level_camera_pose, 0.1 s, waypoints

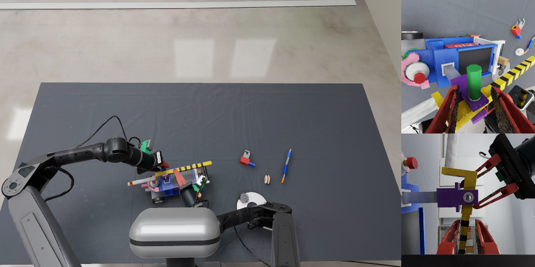R -78 986 323, -49 -1 87, 2 -100 0, 22. L -127 977 339, 52 85 5, 83 -52 20, 35. Camera 1208, 2 89 45, 100 -2 0
R481747331451499587502400500022 L468744335552585505583448520035

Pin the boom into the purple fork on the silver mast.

R482746328451499587502400500023 L467743335551586506584449520036
